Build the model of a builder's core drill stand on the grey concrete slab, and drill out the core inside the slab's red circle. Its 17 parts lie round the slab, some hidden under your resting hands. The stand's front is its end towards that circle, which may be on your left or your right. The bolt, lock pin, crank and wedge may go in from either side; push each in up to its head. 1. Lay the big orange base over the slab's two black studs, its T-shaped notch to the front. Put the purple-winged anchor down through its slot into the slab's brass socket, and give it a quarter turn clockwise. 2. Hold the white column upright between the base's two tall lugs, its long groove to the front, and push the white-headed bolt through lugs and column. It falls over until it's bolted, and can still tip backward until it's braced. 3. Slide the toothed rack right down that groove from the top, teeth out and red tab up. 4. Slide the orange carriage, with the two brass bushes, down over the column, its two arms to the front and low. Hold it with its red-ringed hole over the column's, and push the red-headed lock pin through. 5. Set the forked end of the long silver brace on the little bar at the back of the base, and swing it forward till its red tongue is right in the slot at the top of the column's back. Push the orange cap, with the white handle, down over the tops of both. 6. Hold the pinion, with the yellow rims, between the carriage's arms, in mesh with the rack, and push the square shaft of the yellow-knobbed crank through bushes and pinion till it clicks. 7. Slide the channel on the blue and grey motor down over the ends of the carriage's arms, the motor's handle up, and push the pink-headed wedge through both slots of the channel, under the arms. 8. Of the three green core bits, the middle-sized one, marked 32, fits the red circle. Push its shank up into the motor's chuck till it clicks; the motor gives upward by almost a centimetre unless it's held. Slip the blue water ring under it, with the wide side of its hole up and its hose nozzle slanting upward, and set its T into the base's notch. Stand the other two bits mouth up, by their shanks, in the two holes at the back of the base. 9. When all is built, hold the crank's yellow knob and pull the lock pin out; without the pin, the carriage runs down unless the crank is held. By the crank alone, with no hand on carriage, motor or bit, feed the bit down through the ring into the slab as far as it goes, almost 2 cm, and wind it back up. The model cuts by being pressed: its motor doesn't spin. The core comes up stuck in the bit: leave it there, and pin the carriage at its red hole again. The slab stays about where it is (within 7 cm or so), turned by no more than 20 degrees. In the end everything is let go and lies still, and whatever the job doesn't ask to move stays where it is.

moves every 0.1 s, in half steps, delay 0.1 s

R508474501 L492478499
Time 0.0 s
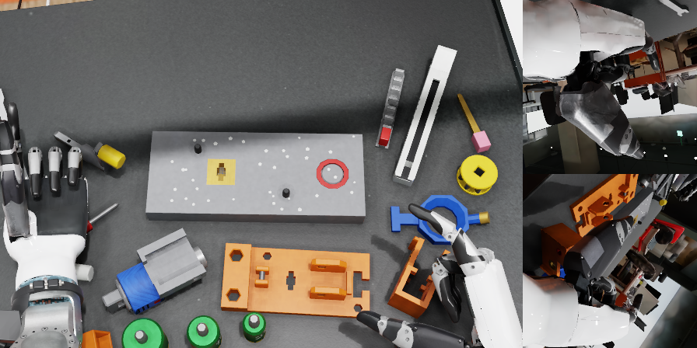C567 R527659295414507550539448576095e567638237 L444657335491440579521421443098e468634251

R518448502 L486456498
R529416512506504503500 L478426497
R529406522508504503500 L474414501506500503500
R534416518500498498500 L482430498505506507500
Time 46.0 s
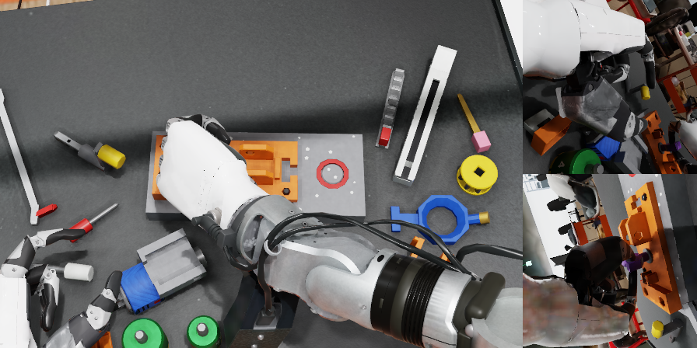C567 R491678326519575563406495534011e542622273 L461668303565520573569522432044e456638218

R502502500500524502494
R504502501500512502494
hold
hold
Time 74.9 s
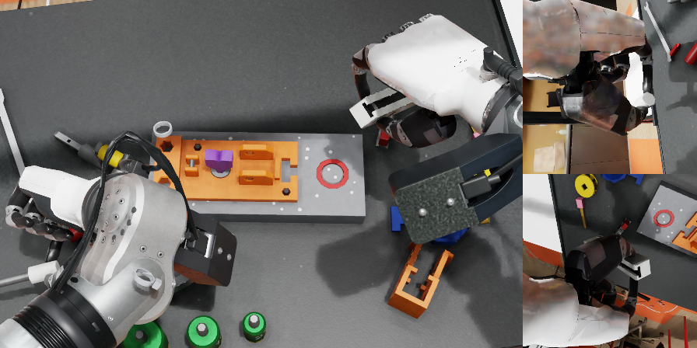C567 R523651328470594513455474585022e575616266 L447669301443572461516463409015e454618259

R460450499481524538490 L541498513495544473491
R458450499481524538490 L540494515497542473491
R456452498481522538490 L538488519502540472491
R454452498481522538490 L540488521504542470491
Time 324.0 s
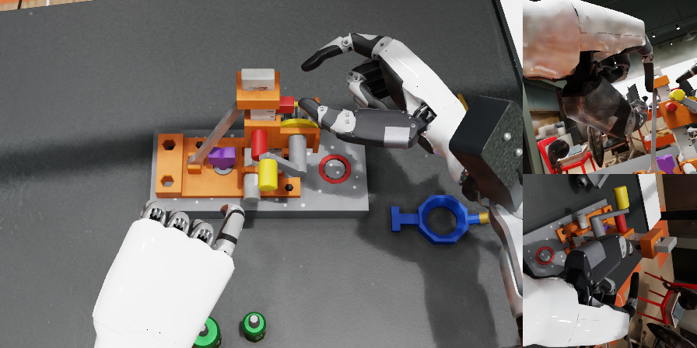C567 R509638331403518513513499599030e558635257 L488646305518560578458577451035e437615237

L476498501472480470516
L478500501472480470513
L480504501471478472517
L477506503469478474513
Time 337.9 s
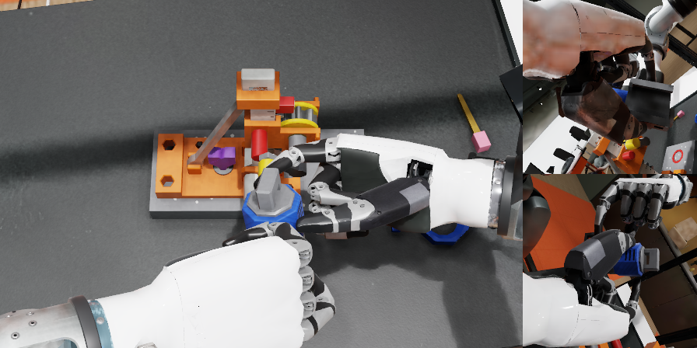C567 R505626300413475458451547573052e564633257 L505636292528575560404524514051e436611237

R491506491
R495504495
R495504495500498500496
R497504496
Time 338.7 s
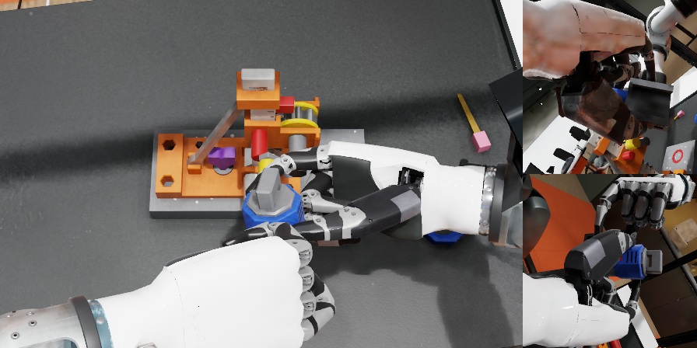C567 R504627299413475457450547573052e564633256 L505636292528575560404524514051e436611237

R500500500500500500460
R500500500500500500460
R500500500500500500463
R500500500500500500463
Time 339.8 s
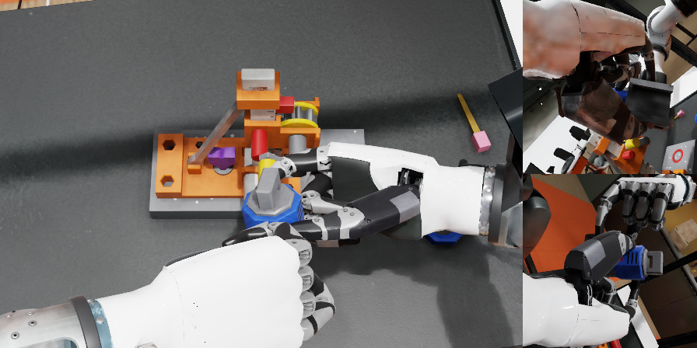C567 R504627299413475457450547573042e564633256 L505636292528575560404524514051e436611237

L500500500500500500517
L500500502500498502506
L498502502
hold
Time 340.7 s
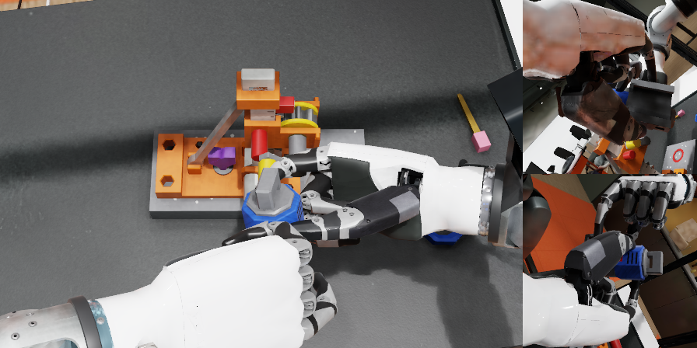C567 R504627299413475457450547573042e564633256 L505636291528576559404524514059e435610236

L495464493
L495456493
L495456493
R508474517505512493490 L486440498498494502500
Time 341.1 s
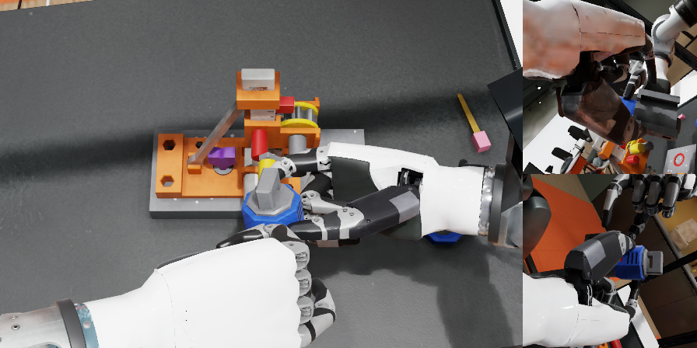C567 R504627299413475457450547573042e564633256 L504630289528576558404525514059e434605236

R518450535510526485490 L477422505494488503500
R523420541510536481490 L464414518486476502500
R522406537510540481490 L452418526476468501500
R520404533508540483490 L446454529470464500500
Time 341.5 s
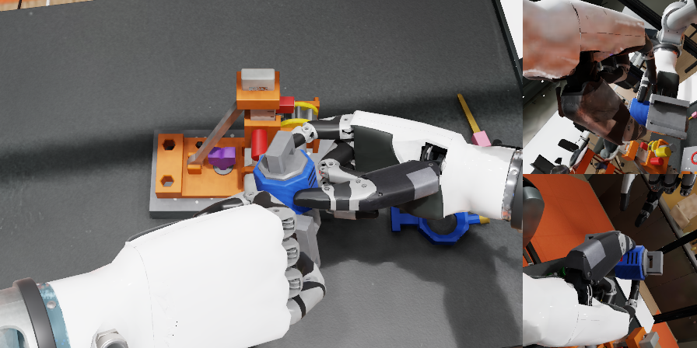C567 R507616305405487472469547583042e566631258 L499616292519579558402522503059e433596237

R521414529508540483490 L444486531468464500500
R517444522503528488490 L457504525476472501500
R520456521503528488490 L456522529480472501500
R521456525503532488490 L453540534477470503500
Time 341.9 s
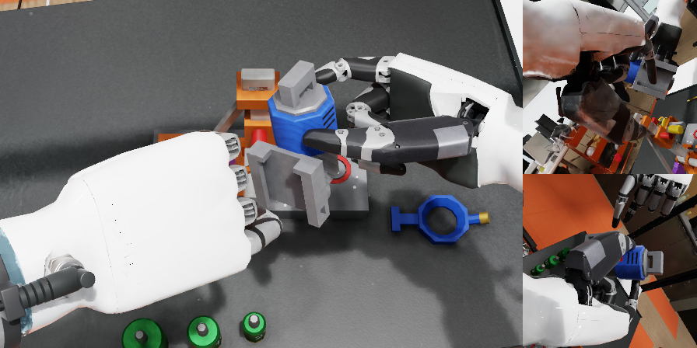C567 R509604309401495489488545589042e566627264 L491615296509587548403519484059e434592238

R518460520505528489490 L458536531482474502500
R513464510505522493490 L458544531485476504500
R512466514507524495490 L456554531487476504500
R516468516507524495490 L456558533487476504500
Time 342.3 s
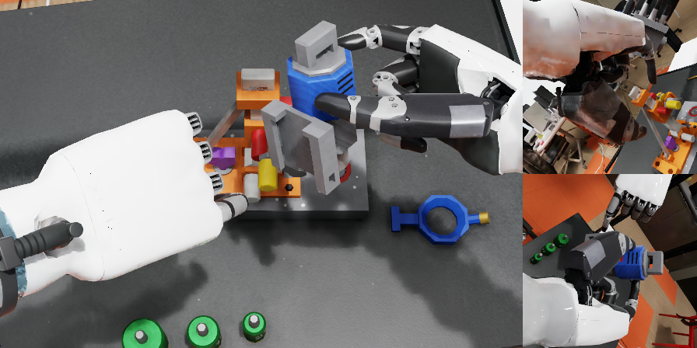C567 R511599313400504507508541591042e569622266 L484625300502592538406515469059e434595240

R516476518509524495490 L453556536490476503500
R519482523511528495490e534484486 L451556538490478503500
R515486524511526495490e536484482 L451554536489478505500
R517498526515530494490 L465532524494486503500
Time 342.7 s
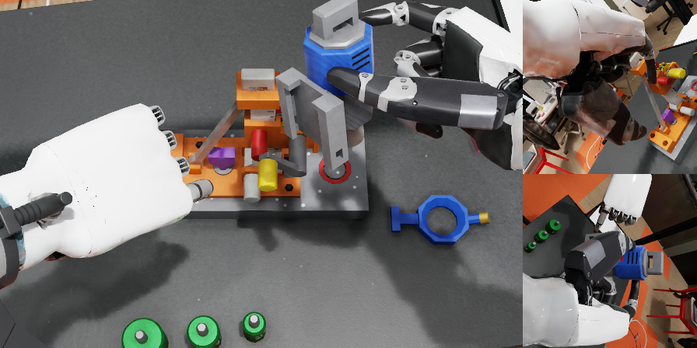C567 R514596316403508522523534591042e571621266 L477635305497595530411511456059e434598241

R516506530521534497490 L480512512499494504500
R525524539525540497490 L489500505
R533534544529544496490e488554452 L493496505
R533550544533542496490e493558431 L496496503
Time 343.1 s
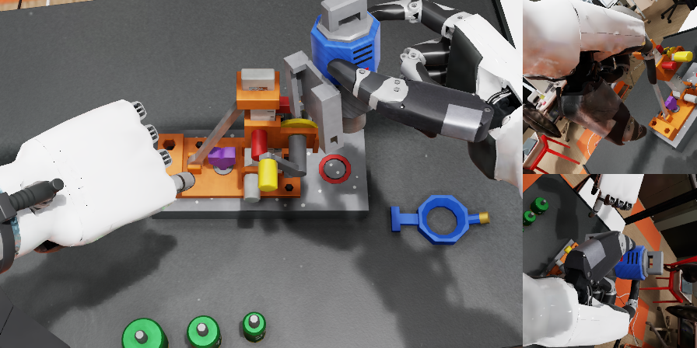C567 R515601319408506539539525589042e571626260 L475637306495596529412509454059e435599242

R527556542537540497490 L496494503
R516528530530526500490 L496494503
R511526526530524500490 L498494504
R511544524526524501490 L498494504
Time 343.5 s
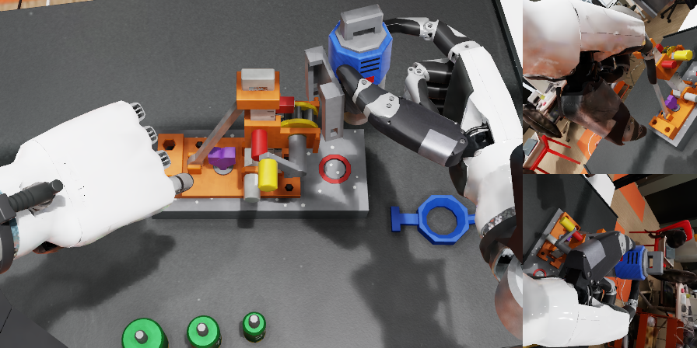C567 R518612325417498556556513582042e569635247 L474638306494596529412509454059e435599242

R513556522524524501490 L499494504
R508546517522520499490 L499494504
R502534512520516501490 L499496504
R501532508516514500490
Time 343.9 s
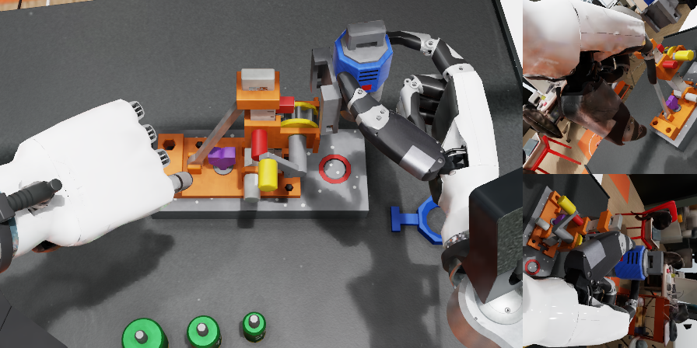C567 R519621328424492565564508576042e565638243 L474637307494595530412509454059e435599242

R501526506514512498490
R500518502510508497490
R500512500508508499490
R498510500508508499490
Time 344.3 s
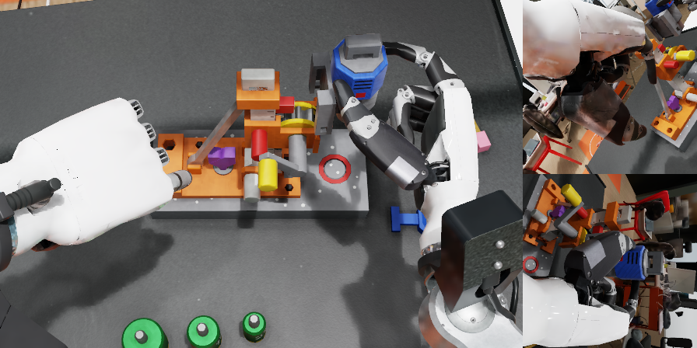C567 R520626329428488569568505573042e561639241 L474637307494595530412509454059e435599242

R498510500508508499490
R496512499508508499490
R494510497508506499490
R494506497508506499490
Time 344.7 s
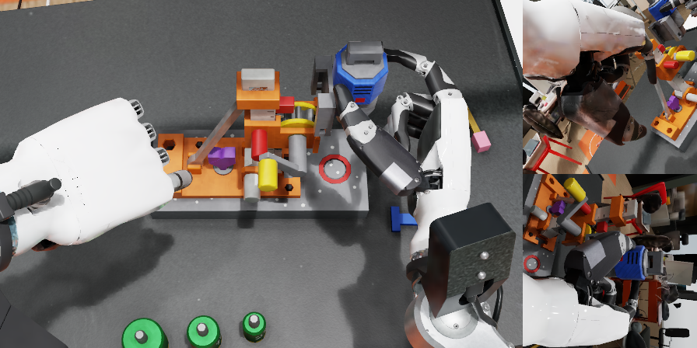C567 R520630329432486572572505570042e559640241 L474637307494595530412509454059e435599242

R494498497508502497490
R492492497506500497490
R490490497506498497490
R490490497506498497490
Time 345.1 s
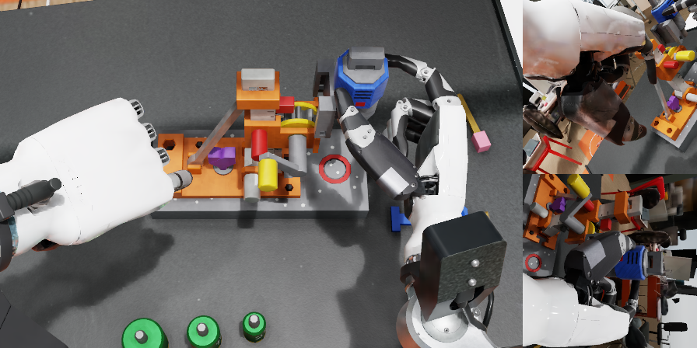C567 R521631330433485573573505568042e558640241 L474637307494595530412509454059e435599242

R490490497506498497490
R492492497
R494496497
R498496498
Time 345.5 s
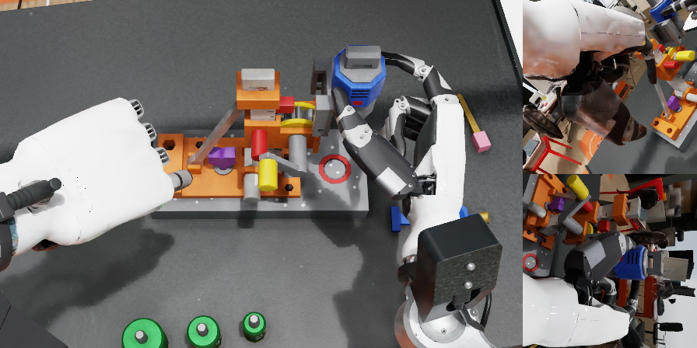C567 R520630329432485572573502569042e558640241 L474637307494595530412509454059e435599242

hold
hold
hold
hold
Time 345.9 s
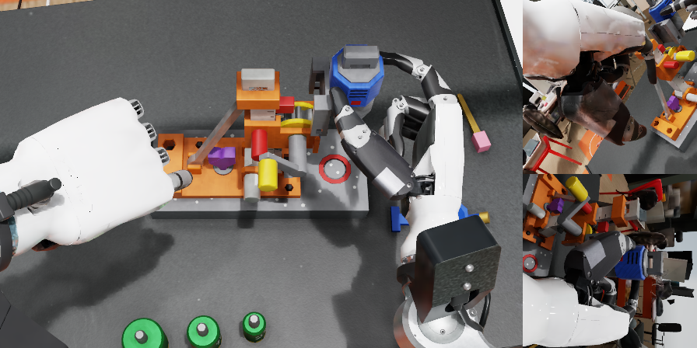C567 R519629329432484572572502569042e558640241 L474637307494595530412509454059e435599242

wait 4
R500506498502502500490
R501508496504502501490
R501512494506502501490
R501514494506500499490
R501514492508500499490
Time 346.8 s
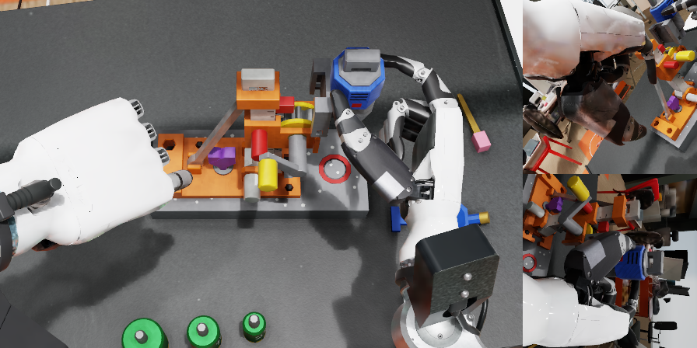C567 R520630328433482572573500568042e557641240 L474637307494595530412509454059e435599242

R501514492508500499490
R499512494
R496510498
R496506499
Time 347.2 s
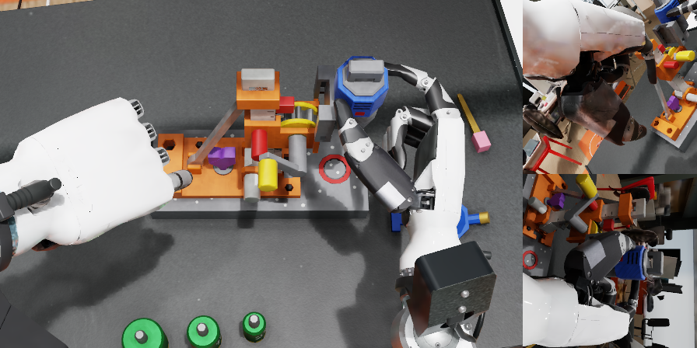C567 R521632327433479572574497568042e556641240 L474637307494595530412509454059e435599242

R494506499
R494502499
R494502499
R492502501
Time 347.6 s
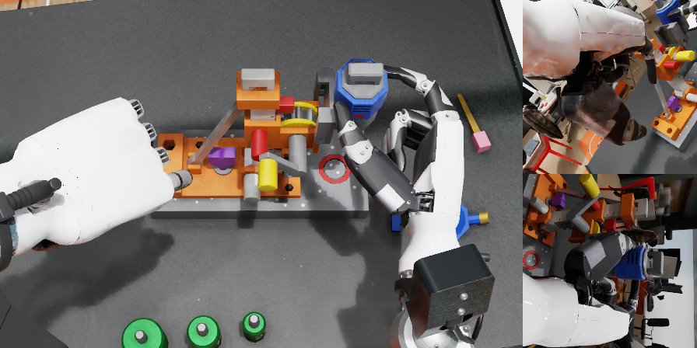C567 R520633327433479572574497568042e556641240 L474637307494595530412509454059e435599242

R494504501
R494504501
R496504499
R498502502
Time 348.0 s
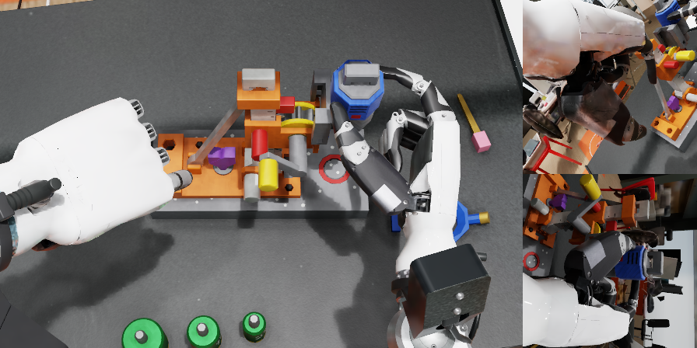C567 R520633327433479571573497568042e556641241 L474637307494595530412509454059e435599242

hold
R500502502
R502502502
R501502504496500501490
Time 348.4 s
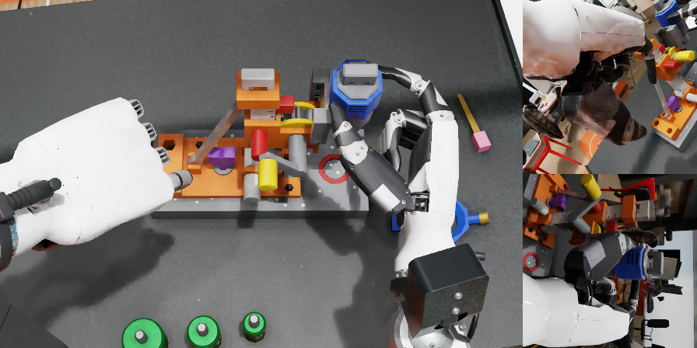C567 R519633327433479571573497568042e556641241 L474637307494595530412509454059e435599242

R501504506492500501490
R503506506490500501490
R503506504490500501490
R503510504490500501490
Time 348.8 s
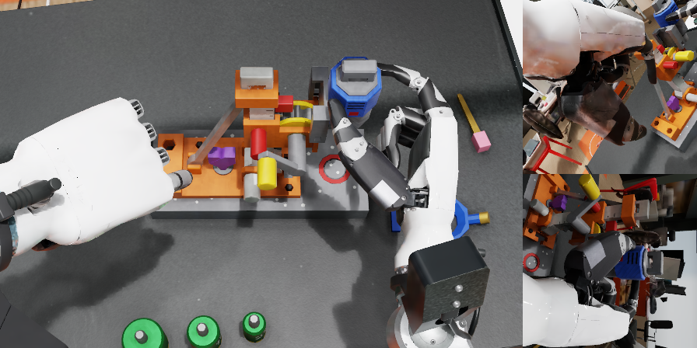C567 R519633328433481572573499568042e556641241 L474637307494595530412509454059e435599242

R503512504490502501490
R504512502492502501490
R502512502
R502512500
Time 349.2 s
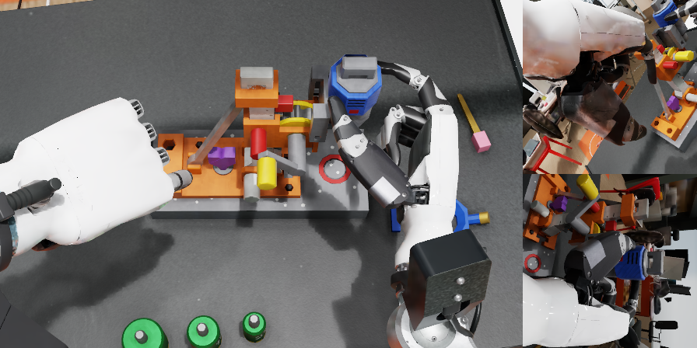C567 R519633329433482572573501568042e556641241 L474637307494595530412509454059e435599242

R504512501
R504512501
R502510500
R502510500
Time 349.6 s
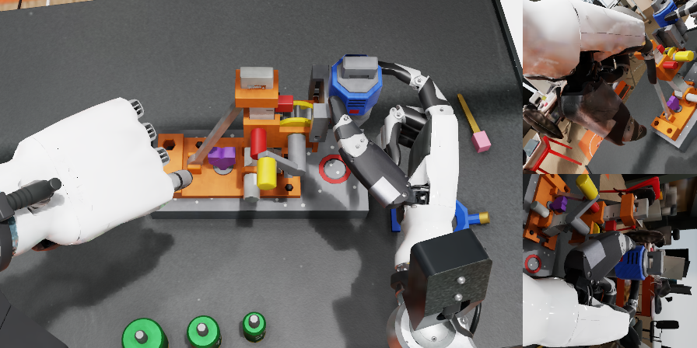C567 R520633329433482572573501568042e556641241 L474637307494595530412509454059e435599242

R502510500
R502510500
R500508500
R500508500
R500508500
R500508500
R500506500
R500506500
R500506500
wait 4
R500498500
R500494500502500500490
R500488500
